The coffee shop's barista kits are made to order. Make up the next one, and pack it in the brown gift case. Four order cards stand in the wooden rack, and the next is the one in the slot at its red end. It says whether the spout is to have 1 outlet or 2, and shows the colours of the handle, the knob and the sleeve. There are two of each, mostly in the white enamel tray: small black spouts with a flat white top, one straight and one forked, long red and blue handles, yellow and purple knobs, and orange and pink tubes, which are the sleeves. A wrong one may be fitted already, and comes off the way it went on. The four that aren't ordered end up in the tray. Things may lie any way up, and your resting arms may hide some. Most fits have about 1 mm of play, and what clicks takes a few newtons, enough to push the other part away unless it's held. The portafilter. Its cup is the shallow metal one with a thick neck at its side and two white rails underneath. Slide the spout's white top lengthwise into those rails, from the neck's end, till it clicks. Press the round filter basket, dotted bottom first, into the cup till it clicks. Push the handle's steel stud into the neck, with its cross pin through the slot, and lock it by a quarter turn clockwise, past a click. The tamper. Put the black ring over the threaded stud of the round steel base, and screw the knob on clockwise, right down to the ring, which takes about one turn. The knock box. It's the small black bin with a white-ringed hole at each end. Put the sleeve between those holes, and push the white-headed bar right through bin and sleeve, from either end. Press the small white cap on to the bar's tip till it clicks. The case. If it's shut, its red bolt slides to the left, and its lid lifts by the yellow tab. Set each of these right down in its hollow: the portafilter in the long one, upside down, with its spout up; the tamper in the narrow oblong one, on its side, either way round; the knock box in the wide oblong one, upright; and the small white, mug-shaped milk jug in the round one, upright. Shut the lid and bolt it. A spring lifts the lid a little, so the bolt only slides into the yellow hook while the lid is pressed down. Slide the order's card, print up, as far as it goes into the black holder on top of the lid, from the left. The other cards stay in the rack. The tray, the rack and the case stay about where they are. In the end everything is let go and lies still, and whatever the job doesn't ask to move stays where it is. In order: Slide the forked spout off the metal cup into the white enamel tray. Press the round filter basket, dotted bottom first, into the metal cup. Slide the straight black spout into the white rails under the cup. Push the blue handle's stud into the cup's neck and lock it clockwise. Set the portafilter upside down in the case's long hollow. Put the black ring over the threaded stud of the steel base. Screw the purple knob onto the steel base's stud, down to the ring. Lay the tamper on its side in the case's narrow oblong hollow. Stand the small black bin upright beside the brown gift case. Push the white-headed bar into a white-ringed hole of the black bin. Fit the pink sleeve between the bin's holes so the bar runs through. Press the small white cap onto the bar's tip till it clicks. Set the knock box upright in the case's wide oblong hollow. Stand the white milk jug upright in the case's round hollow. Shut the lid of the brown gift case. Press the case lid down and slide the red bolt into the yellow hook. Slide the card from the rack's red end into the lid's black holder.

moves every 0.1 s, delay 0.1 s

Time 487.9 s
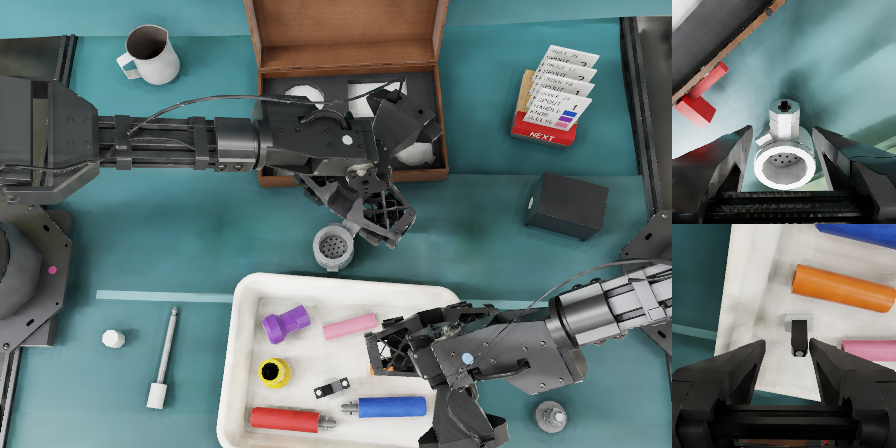C573 R517691275496597523403501477034 L497689312500600500580500440045

R495510499499498503500 L497518496
R497506500 L496515496
R499504500 L496513496
R500503500 L495513496
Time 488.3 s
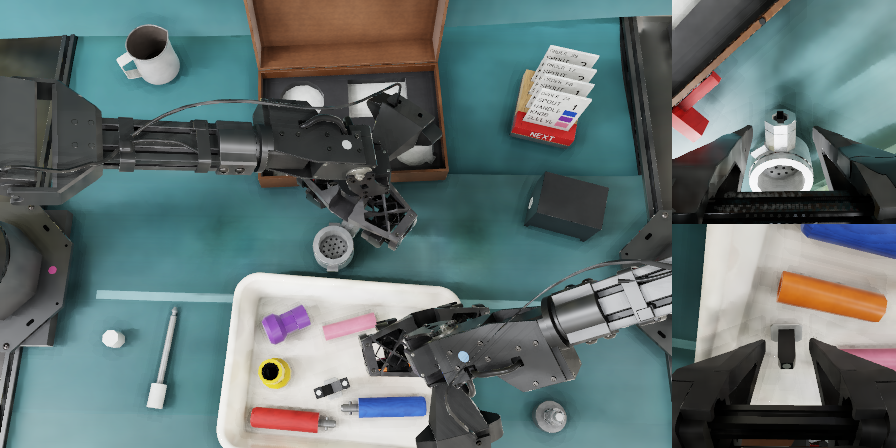C573 R516693274492597522403498475034 L498691312502600500580499440045

R501502501 L495513496
R501502501 L496510497
R501502501501500500466 L497506498500500501460
R501502501501500500466 L498504498500500500460
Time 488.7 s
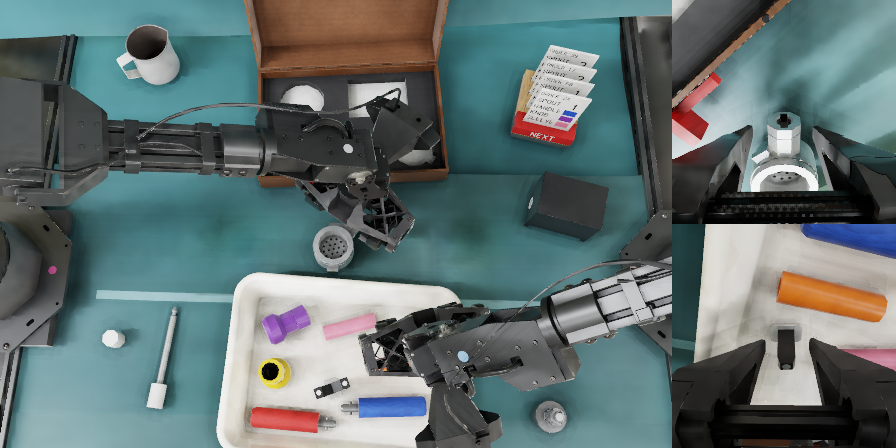C573 R516693275492597522403498475020 L496693312500600500580500440030

R501503500500500500481 L499502498500500500471
R500501499500500500489 L500501498500500500477
R501501499500500500489 L500501498500500500477
R501502499500500500489 L500501498500500500477
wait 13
L507485500501500496490
L513469501501500493490
L514452501501500492490
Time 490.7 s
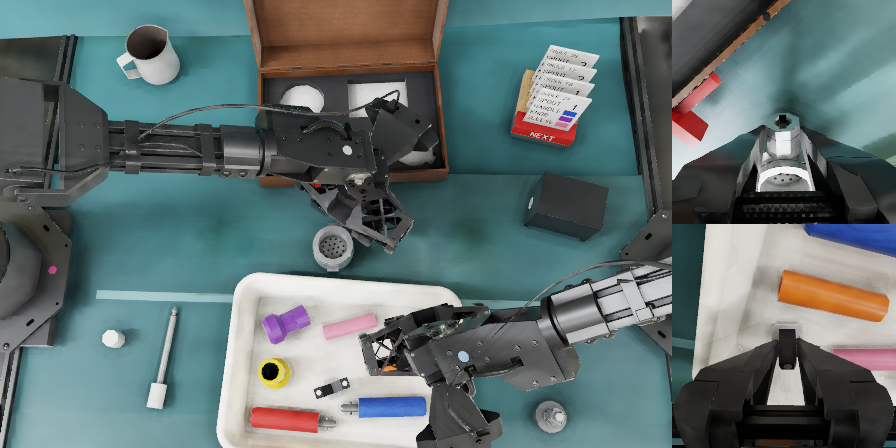C573 R516693275492597522403498475012 L497693311500600500580500440024

L515435502501500492490
L505448512499495498490
L494468521497491505490
L490486516487484508490
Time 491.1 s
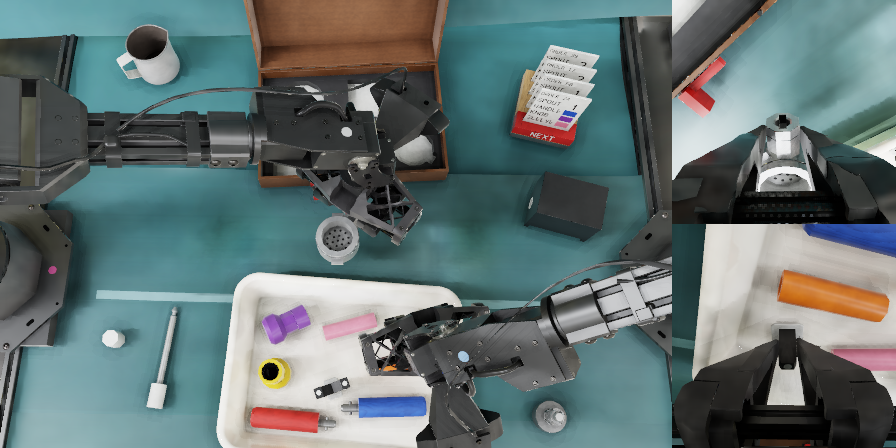C573 R516693275492597522403498475012 L497680312499600499581500441024

L491497509478478508490
R493486493499499504490 L495503500472476508490
R485470487498498508490 L500500493470477507490
R490470475502491503490 L502495487469478507490
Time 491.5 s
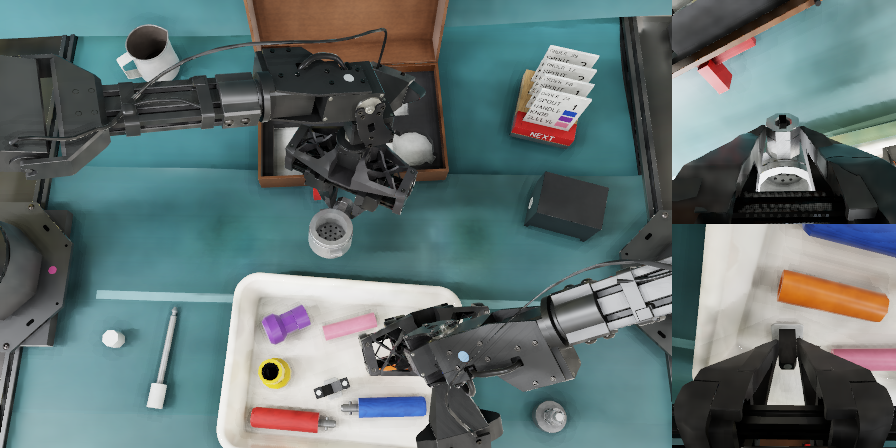C573 R515692274491597522403497474012 L493682311491594469593497465024

R497474462506484496490 L502491484469478507490
R504479462514476490490 L504485479468479506490
R506482468521472488490 L506481475468480506490
R504480473525471489490 L509475469467481506490
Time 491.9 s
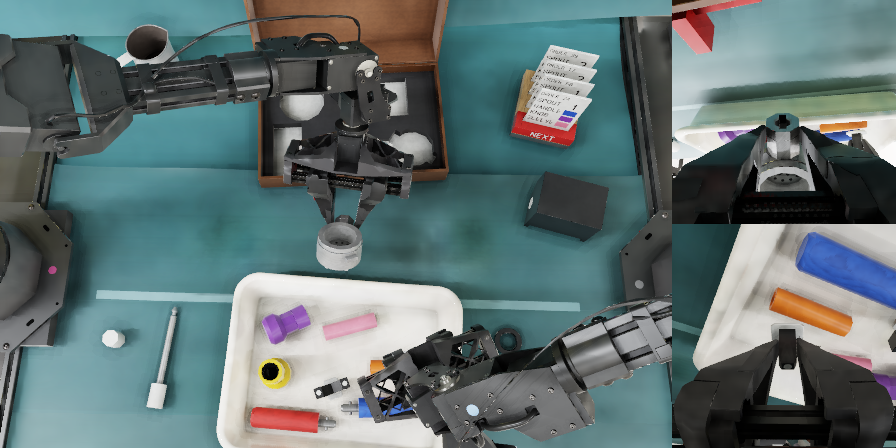C573 R516685264494594534412511453012 L494680303495576435599498490024

R502477474526472490490 L512470466466481505490
R502472478528474491490 L515463470465481505490
R503469483530476491490 L517459474465481506490
R504466502533480490490 L519455483464482506490
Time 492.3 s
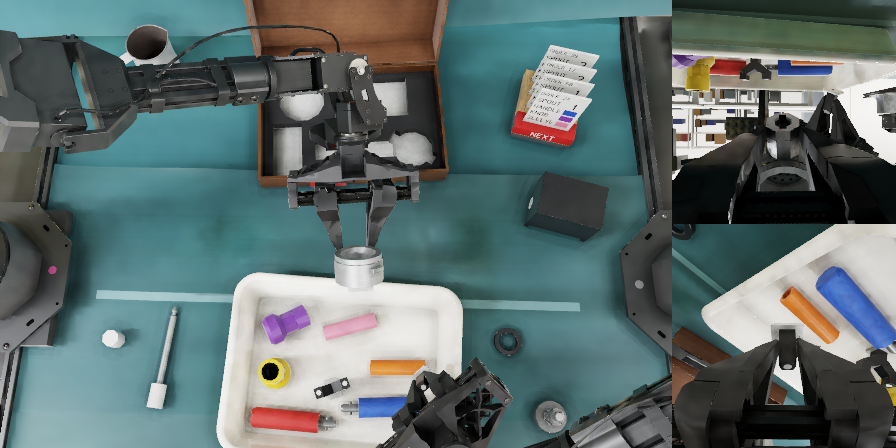C573 R518678257491579561435541437012 L499670291507545411599506511024

R505463519535484490490 L520453489463482506490
R501464537536485491490 L521449498465484504490
R498466547537485491490 L521446504467485502490
R493468547536483492490 L514462507478490500490
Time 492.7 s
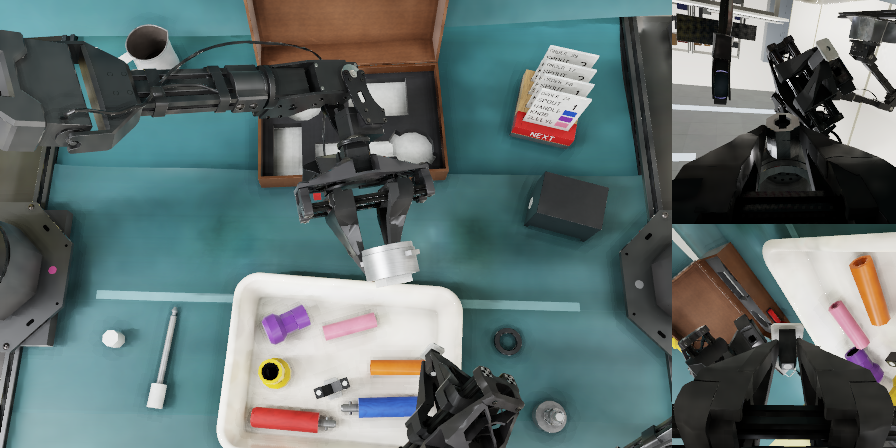C573 R519668267484549586454573450012 L506655287523509403595520524024

R489469543535481493490 L507479507489495499490
R486467536533480493490 L502488507495497499490
R486464529533479493490 L501490507497498499490
R482457513529480496490 L501492507497498499490
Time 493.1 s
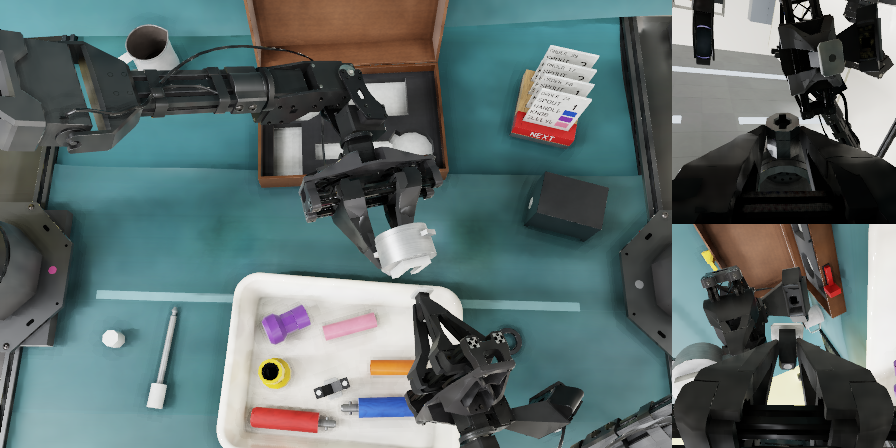C573 R515660280466515593473593475012 L507652287526502404594522526024

R479452500524480500490 L501491507497498499490
R486462496516487501490 L500493506
R494476497510494500490 L500495504
R498486500505498500490 L500496501
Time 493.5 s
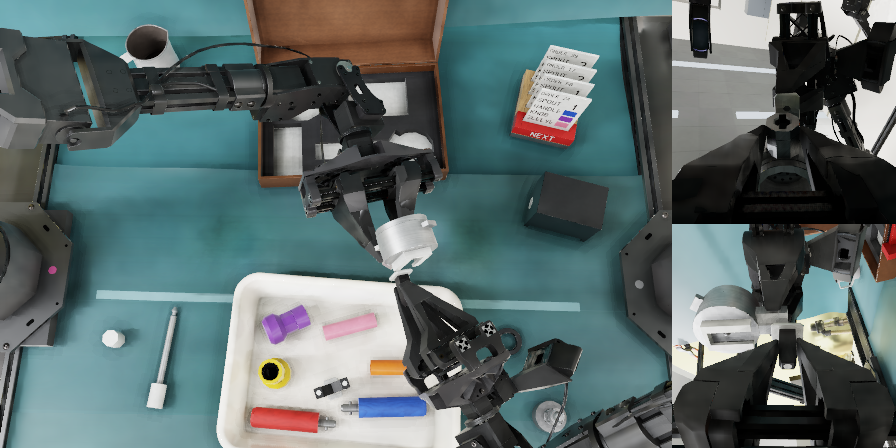C573 R510651280450498587478597490013 L507650289528500404594522527024

R500489501 L500497500
R500490500 L500497500
R500490500 L500497499
R500490501 L500497500
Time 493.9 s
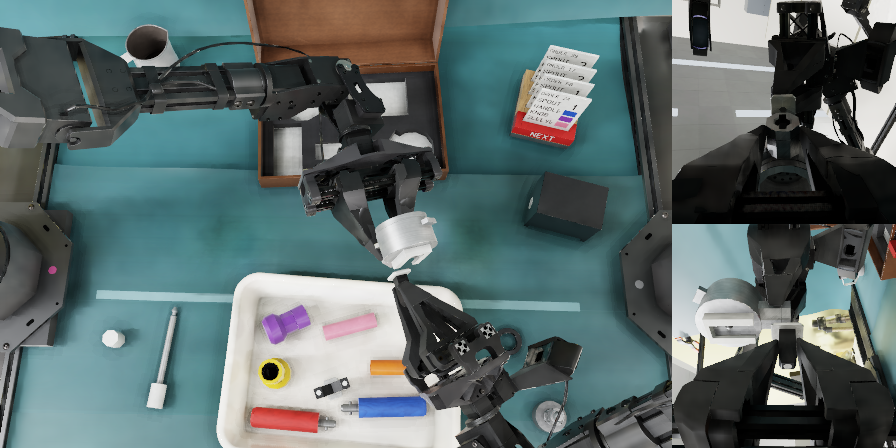C573 R509650280450497586478597491013 L507650289528500404594522527024

R501492501 L500498499
R501495501
R500498500
hold
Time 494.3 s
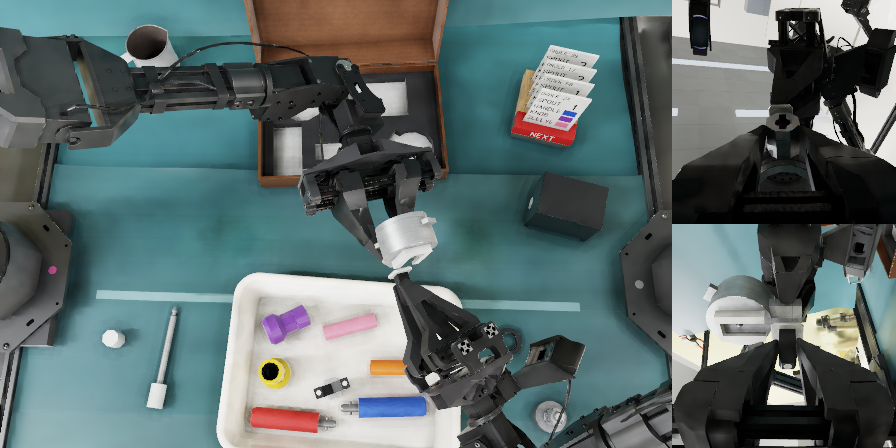C573 R509648280450495586478597492013 L507650289528500404594522527024

hold
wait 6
R501498504
R502497508500501500490
R501496508499501501490
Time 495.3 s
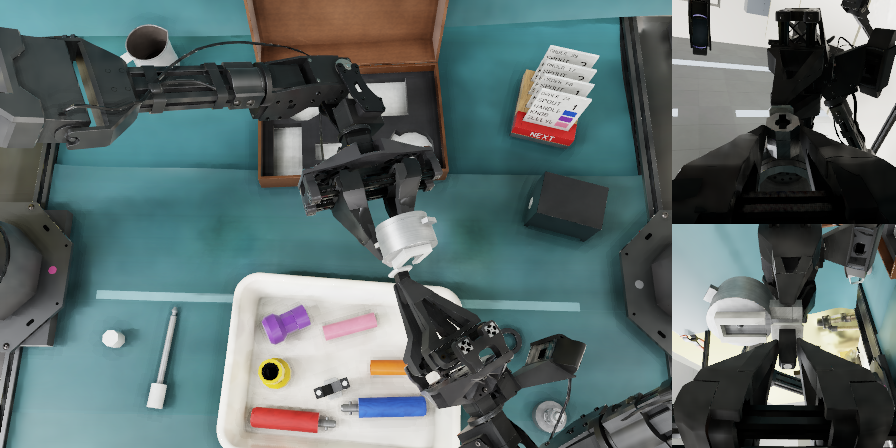C573 R510647281450495587477597492013 L507650289528500404594522527024

R499497505
R499497502499499501490
R500495501
R501494501
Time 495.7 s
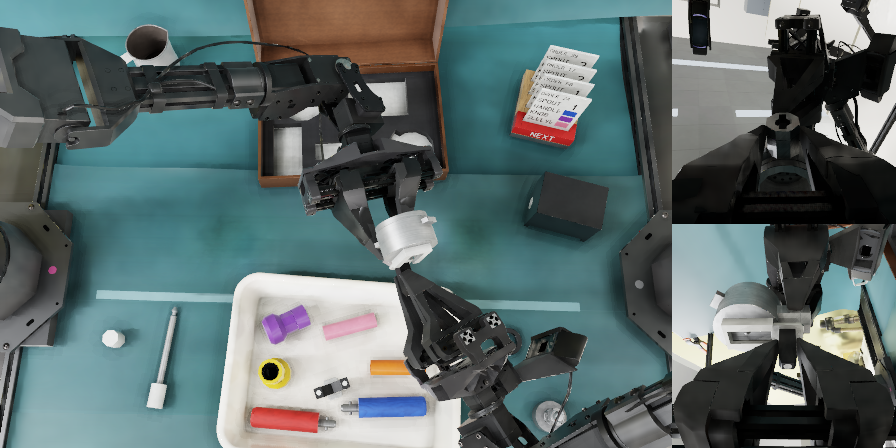C573 R510646282450495586476597492013 L507650289528500404594522527024

R501493501
R501495501
R501498501500499499490
hold
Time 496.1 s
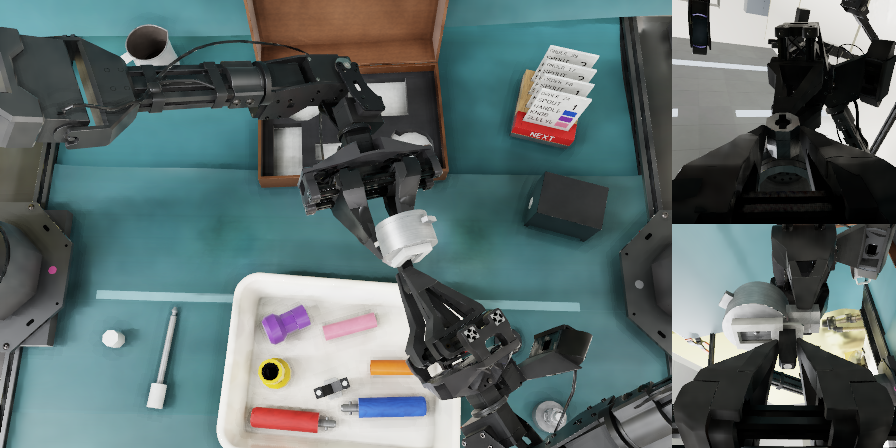C573 R510644283450495586476597491013 L507650289528500404594521527024

hold
hold
hold
R501496500500500500490
R502491500499500502490
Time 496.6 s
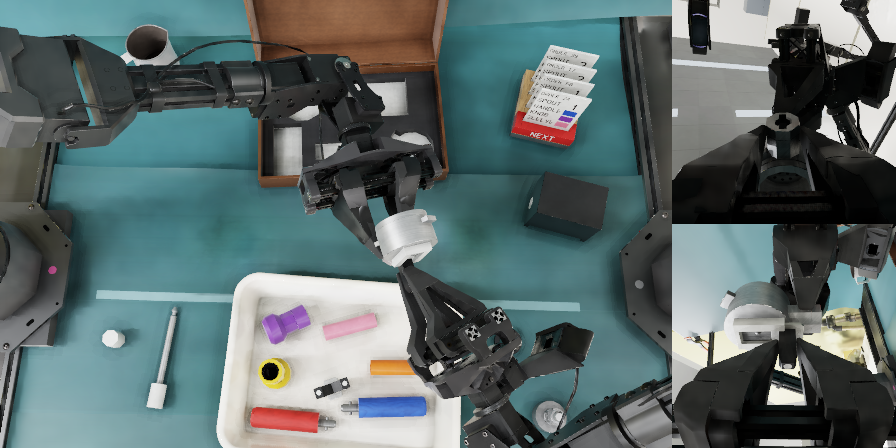C573 R510644283449495586477597491013 L507650289528500404594521527024

R503487501
R503486501
R503485501
R503485501
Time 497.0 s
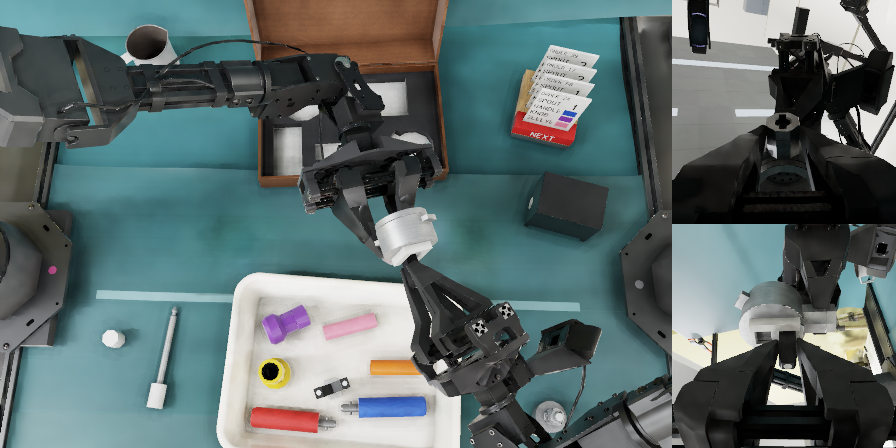C573 R511640283449496586476597490013 L507649289528499404594521528024

R502490500501500499490
R502494499
R501496499
R500497499
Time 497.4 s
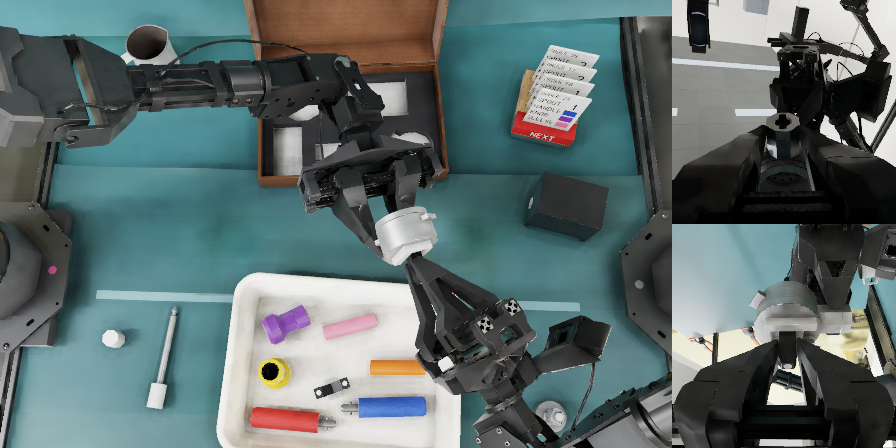C573 R512638284450496586477597491013 L507649289529499404594521528024

R501497499
R500497499
R500497499
R500498499
R500498499
R500498499
R500498500
R500498500
R500498500
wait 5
R500500500
hold
R500500500500500500515
R500500500500500500515
R500501500500500500512
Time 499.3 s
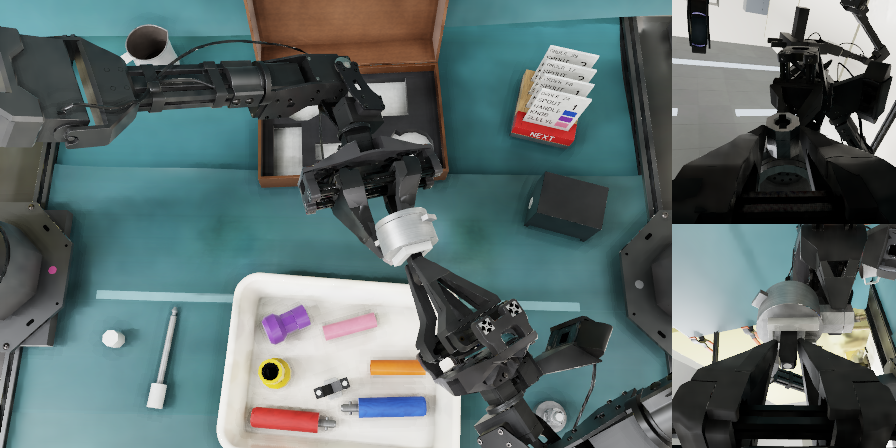C573 R512637283449495586476597492026 L507650289528500404594521527024

R499504500
R501505487499497499500
R502505474499494499500
R508505466499494499500 L501498501
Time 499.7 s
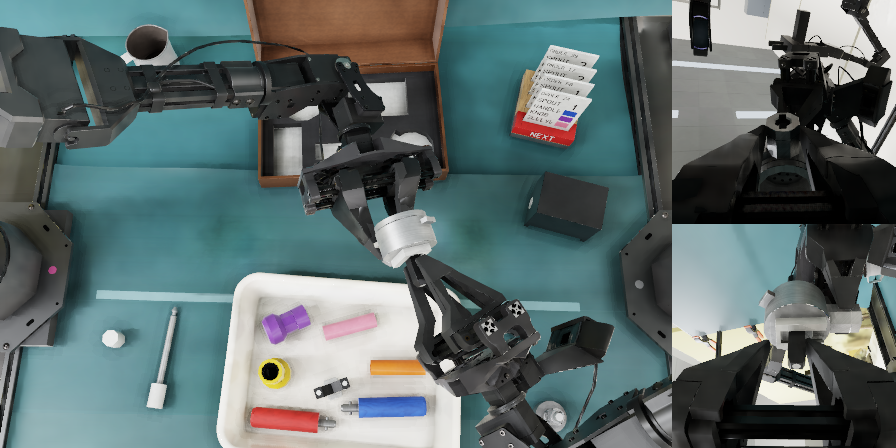C573 R512636282448495585476597491027 L507650287527500404594521526024

R513506463499496499500 L500498506
R515506476500501498500 L500499510
R514506490500505498500 L500500510
R506511498498504497516 L500499506
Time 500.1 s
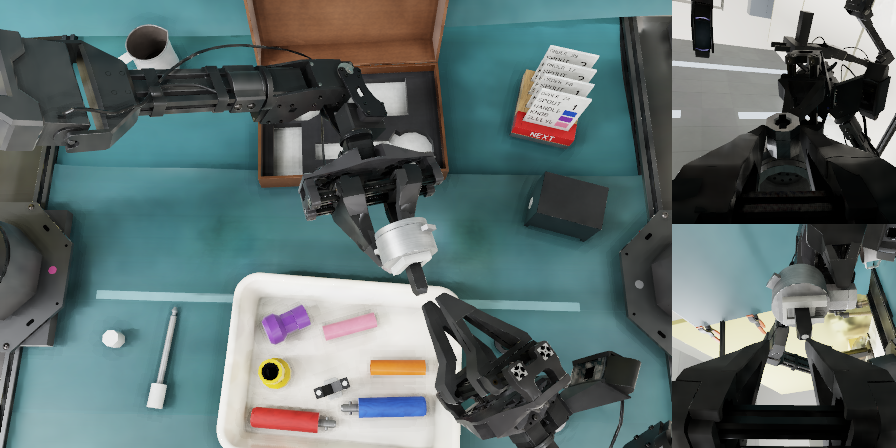C573 R517635274448495585474596490028 L507650288528500404594521527024

R499514496495502496516
R495537490484499489510 L500499498
R494560485474497482500 L500498498
R496571478467496480500 L500499498
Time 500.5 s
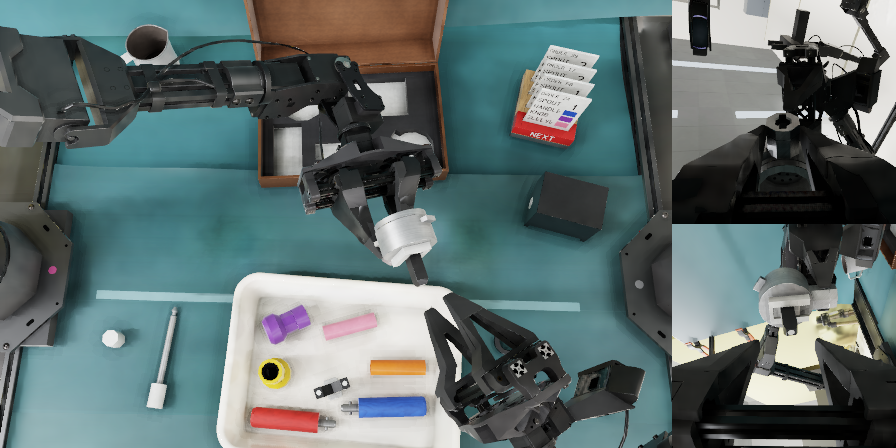C573 R517643272449513585482595475043 L507650289528500404594521528024

R500571473465497480500 L500499498
R505566478463499483500
R508559487462502485500
R509551494461503489500
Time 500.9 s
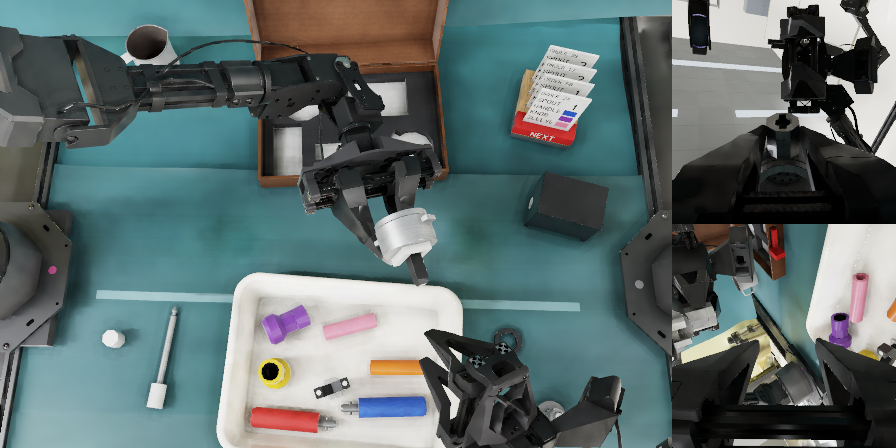C573 R517664265454557568499577436044 L507650289528500404594521528024

R509546496461503492500
R507538491460501496500
R505531486459501499500
R501537478463501500500
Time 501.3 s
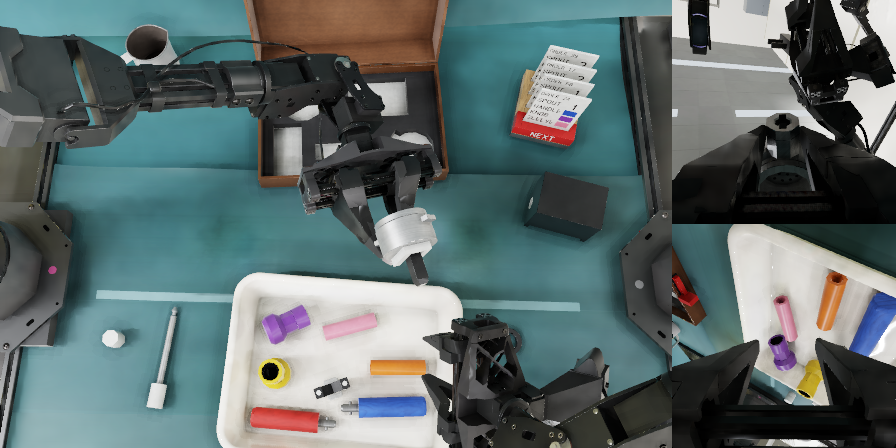C573 R518675263458584535500539408044 L507650289528500404594521528024

R498545472467502500500
R492533467473499503500
R488519465477498506500
R492510476485499505500
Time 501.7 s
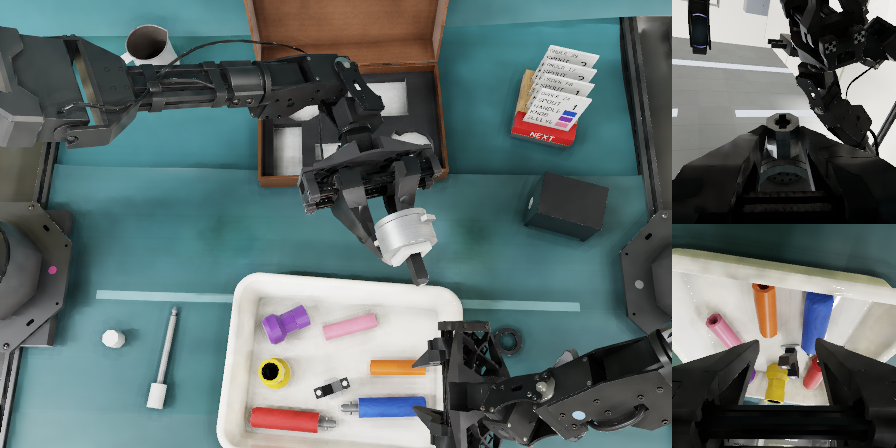C573 R514682253451587505501507400044 L507650289528500404594522528024

R499511488492500501500
R503512496497501498500
R504513498498502497500
R504512499498502497500
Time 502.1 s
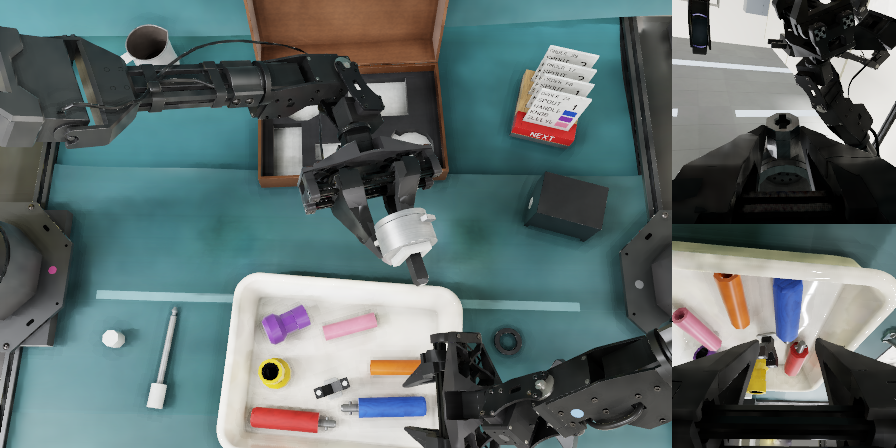C573 R513682251448586500502501400044 L507650289528500404594522528024

R504512499498502497500
R503509499
R502505500
R501503500
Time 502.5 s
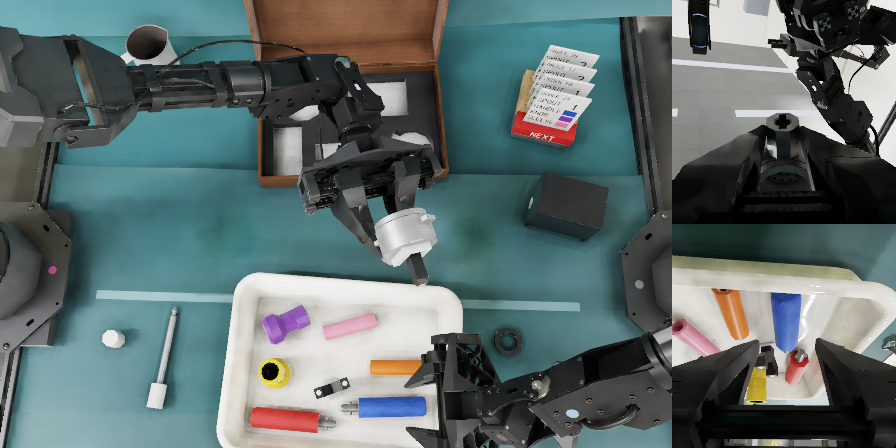C573 R514685251450587500501500400044 L507650289528500404594522528024

hold
hold
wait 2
R501515506502501497500
R502531512504502494500
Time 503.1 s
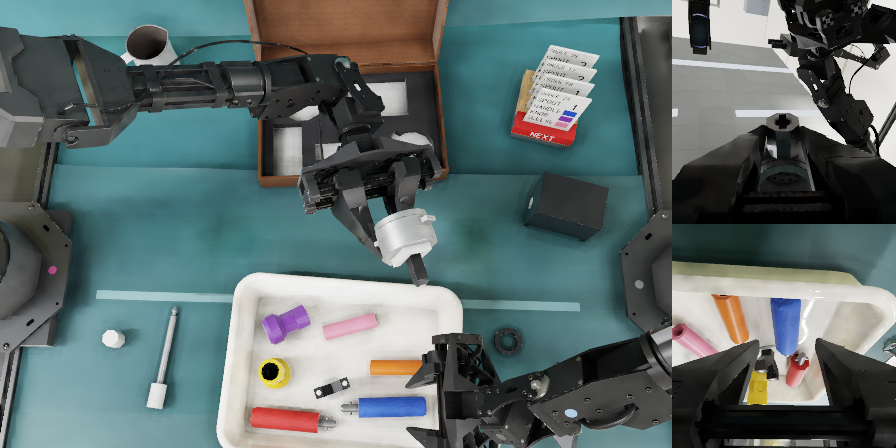C573 R514687251452587500500500400044 L507650289528500404594522527024

R493530507502500498500
R484521498499498503500
R482509493497497506500
R484503492498497505500
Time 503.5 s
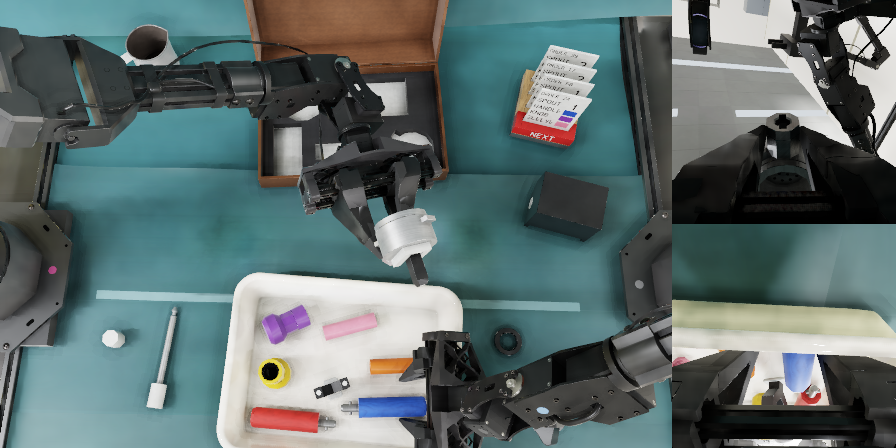C573 R512696252452588501499500400044 L507650289528500404594522527024

R487497494499497504500
R490497496499498503500
R493497497
R495497498
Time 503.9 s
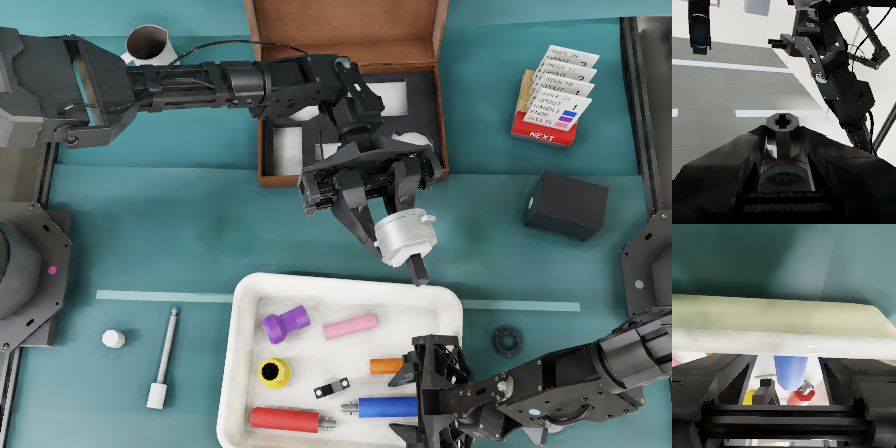C573 R509696251450586499501499400044 L507650289528500404594522527024

R495497498
R496497498
R495497499500500502460
R496497498500500501460
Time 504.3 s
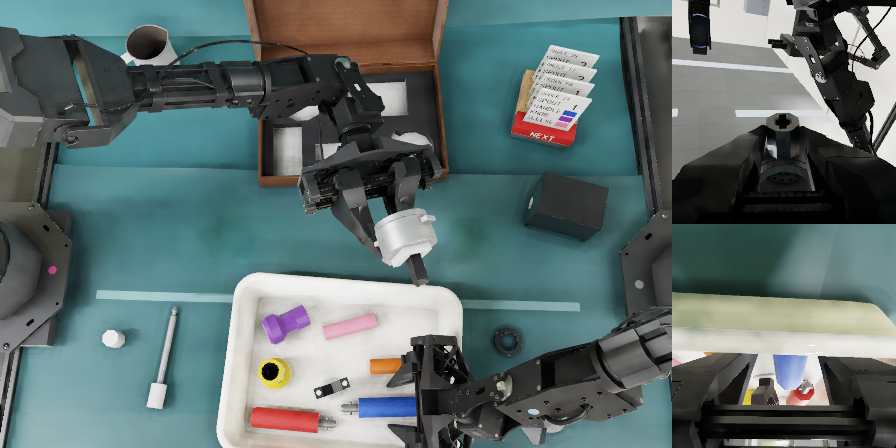C573 R509696251449586499501499400030 L507650289528500404594522527024

R498498499500499501471
R499498499500500501478
R500499500500500500478
R500499499500500500478
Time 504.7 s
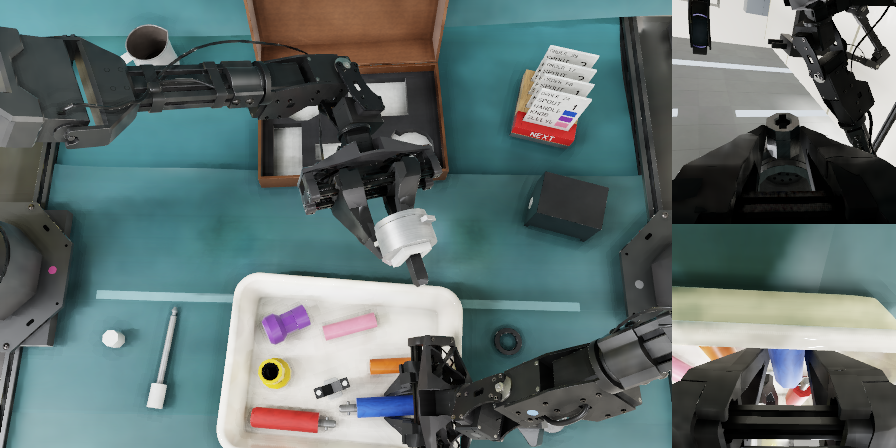C573 R508696251449586499501499400023 L507650289528500404594522527024

hold
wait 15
L501498505501500498490
L502496512502499495490
L499491515504500482490
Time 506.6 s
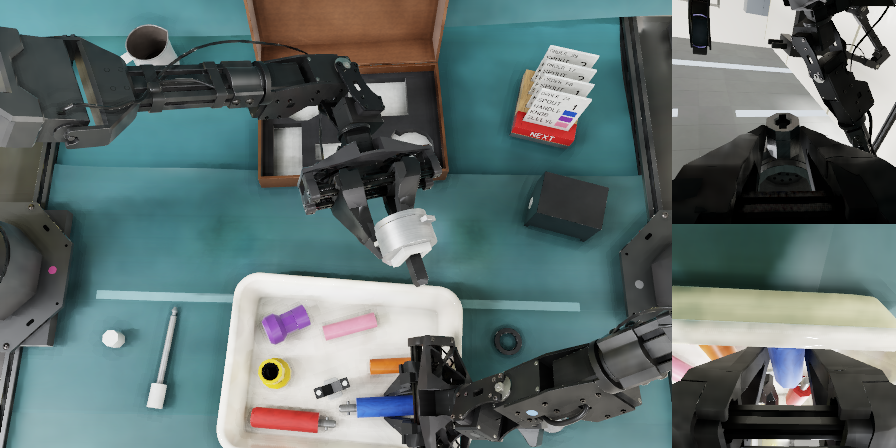C573 R508696251449586499501499400023 L507649289528500404594520527024

L497488518506501471490
L494487518507502466490
L493487516507503465490
L492490512506503465490
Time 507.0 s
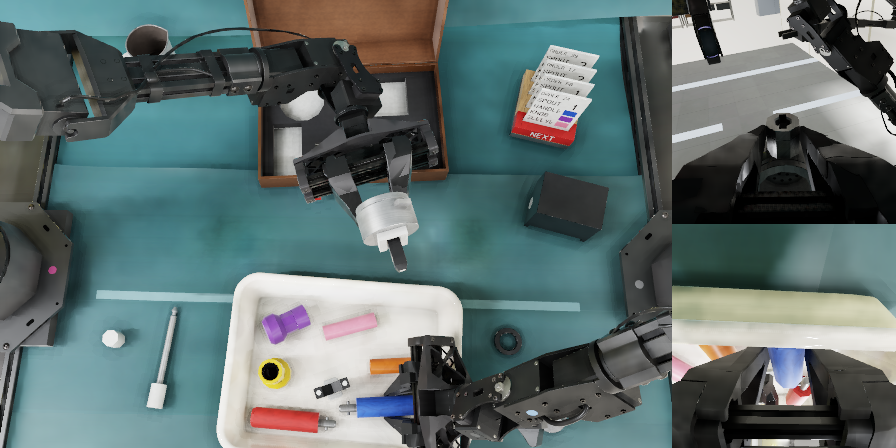C573 R508696251449586499501499400023 L505645294525497403595480525024

L491493507505503465490
R493478495498499505490 L491497500504503466490
R486457491496499510490 L491500494503503466490
R490450479500495507490 L490506485503504467490
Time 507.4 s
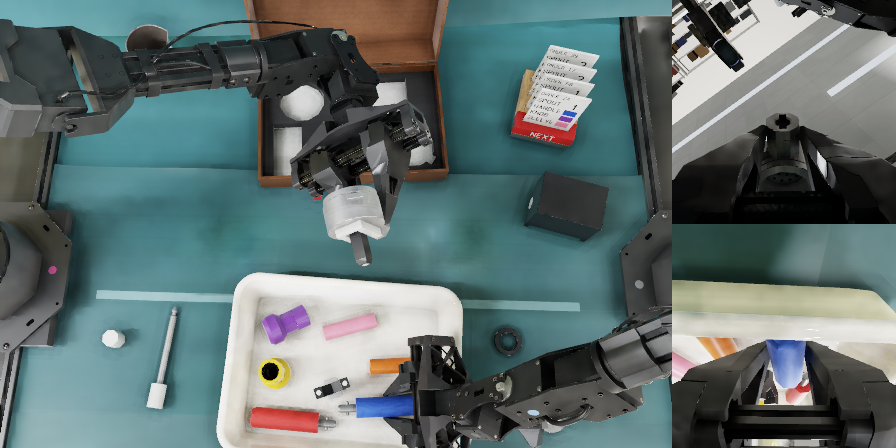C573 R506690250445584497501497400023 L502643294520493402577439520024

R500456469505491502490 L489511478502504467490
R509461477517490497490 L489514471501503467490
R513461490527491496490 L489516468501502466490
R516458509534494496490 L488516470501500466490
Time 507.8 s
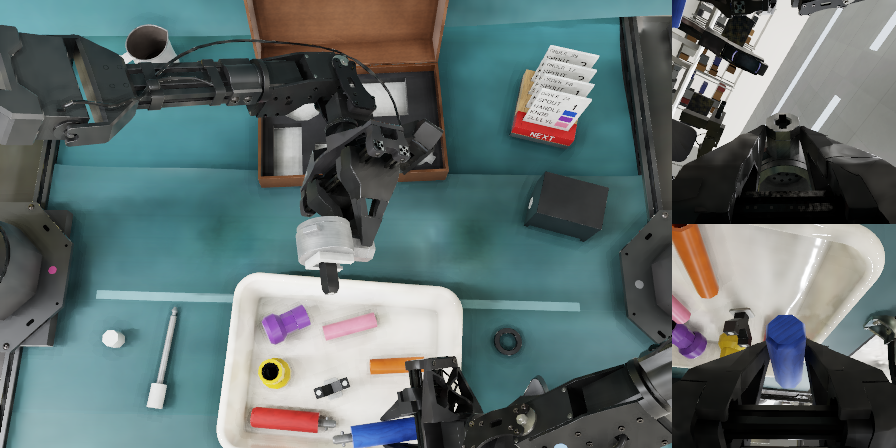C573 R508677244447584507512515402023 L498647286513489401543411516024

R518455519538496496490 L488515471501499465490
R522463540542501493490 L492511482502497465490
R526473559546505491490 L496505490502496464490
R523481568546506493490 L499501497501497478490
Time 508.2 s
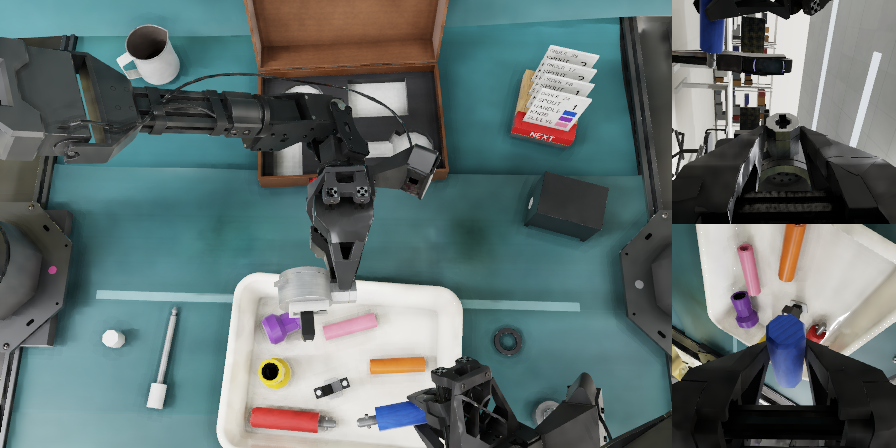C573 R516666256454576547516559421023 L495651278510486401499401514024

R519485568545505496490 L499499500501498491490
R513487560544501499490
R507485553542498503490
R495474536536497509490
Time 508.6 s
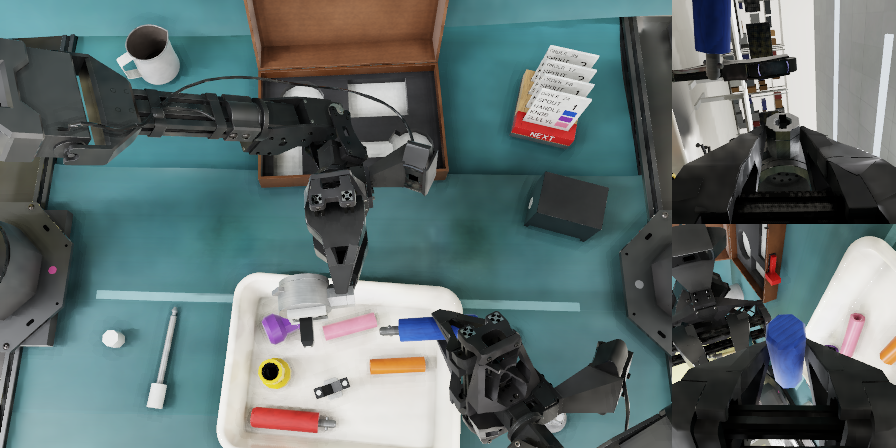C573 R520659277457543579513590458023 L495652278511486402493401513024

R485465524531496513490
R485473512520496509490
R490486505512497503490
R496496502506498500490
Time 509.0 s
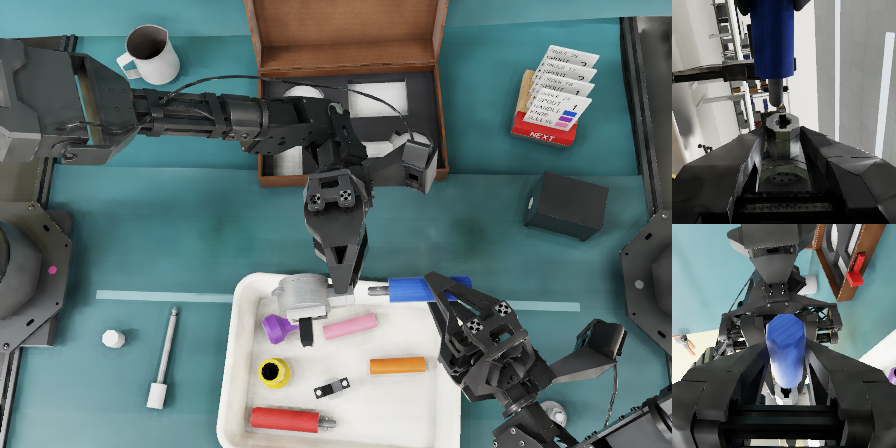C573 R516650282449517585502598481023 L495651278511486402491401513024

R498500502504500499490
R499500502504500498490
R500500502504500498490
R499500502503500499490
R500500502503500499490
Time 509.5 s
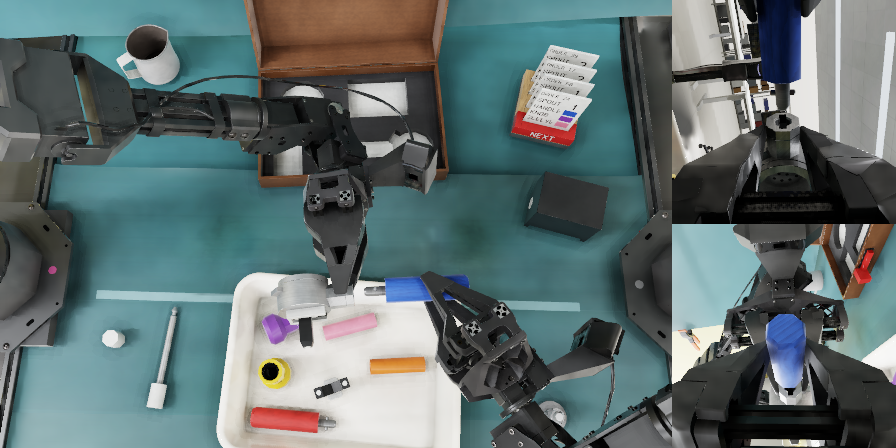C573 R516650282449516585502598483023 L495651278511486402491401513024

R500501502503500498490
R500501502
hold
hold
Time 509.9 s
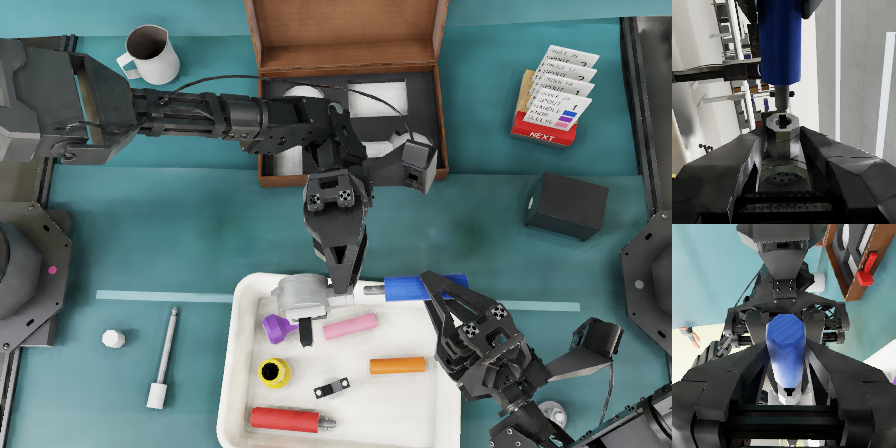C573 R515650282449515585503599485023 L495651278511486402491401513024

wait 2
R500501503
R499502505500501500490
R494502503499499501490
R489502499499497502490
R488502497499497502490
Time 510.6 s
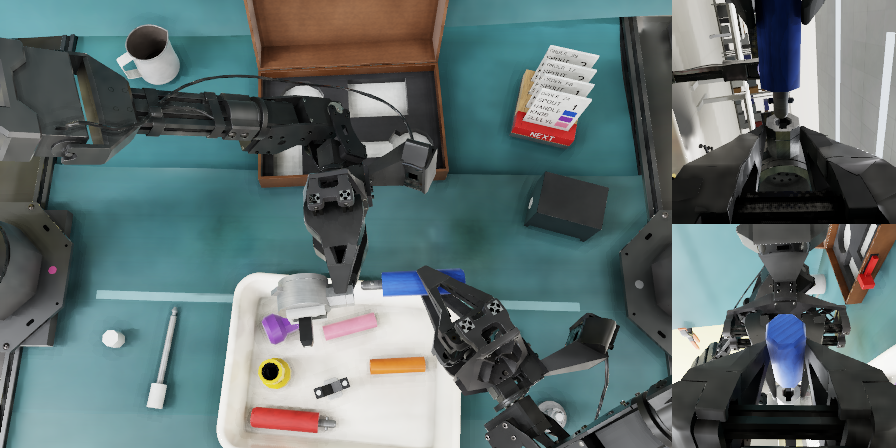C573 R514650283449514585504599486023 L495651278511486402491401513024

R488501497
R488499497
R487498498498500502490
R485498497498500502490 L502499500
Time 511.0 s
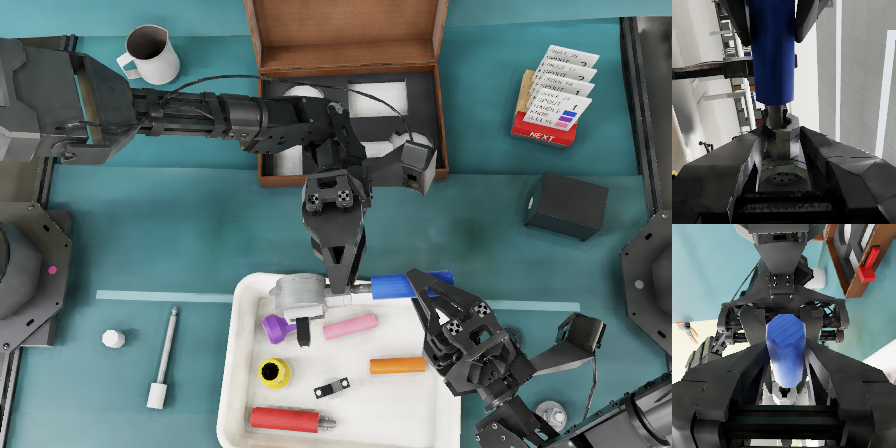C573 R512651283448514584504599486023 L494652278509487401492401513024

R483497498 L504499500
R484496498498499502490 L505498501
R485494498499498502490 L507497501499497499490
R486494497499497503490 L508496501499496498490
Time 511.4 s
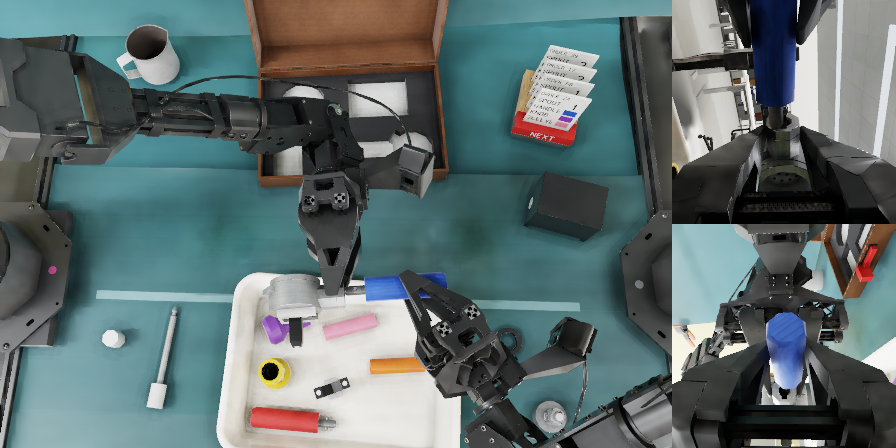C573 R510652283450515585505599486023 L492652278507487401493401512024

R487494497499497503490 L509496501498496498490
R487494496499497503490 L509496501499496498490
R487493496498497503490 L509496501499496498490
R487494496498496503490 L509496501499496499490
R487494496499496503490 L509496502499496498490
R487494495499496503490 L509496502499496499490
R488493496499496503490 L510496502499496498490
R488493496499496503490 L509496502499496499490
R488494495499496503490 L510496502499496498490
R488494495499496503490 L509496502499496499490
R488494495499496503490 L510496502499496498490
R488494495499496503490 L509496502499496499490
R490495495499496503490 L510496502499496498490
R492495495499496502490 L509496502499496499490
R496496496499497502490 L509496502499496498490
R500497496500498501490 L509496502499496499490
R502495493498498502490 L509496502499496498490
